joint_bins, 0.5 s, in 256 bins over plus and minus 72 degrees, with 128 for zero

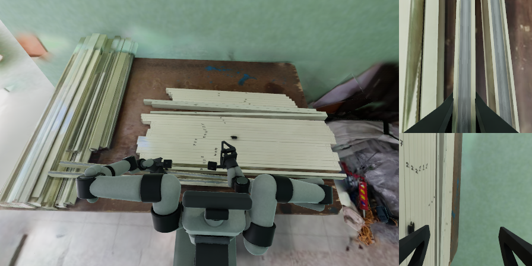R joints -35 64 -91 -146 -44 60 19, 361 -58 244, 93 31 -19, 20 2 98, 69. L joints -52 79 -86 -101 17 -15 -41, 283 237 71, -3 -57 -82, -100 3 1, 18. Camera -149 43 1185, 53 2 -85, 4 -100 0

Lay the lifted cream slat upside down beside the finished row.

152 120 138 134 91 125 128 209 122 131 126 120 130 134 127 0
